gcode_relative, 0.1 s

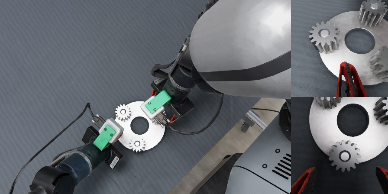R 240 8 54, 3 35 -94, 99 -10 0, 66. L 279 137 27, 6 -76 -65, -100 -7 -1, 0. Camera 122 193 805, 22 -22 -95, -70 -71 0

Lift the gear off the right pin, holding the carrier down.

T1 G91 G1 X0.7 Y1.8 Z-1.8 A0.0 B0.0 C0.0 S66.3
T2 G91 G1 X0.1 Y-0.2 Z-1.5
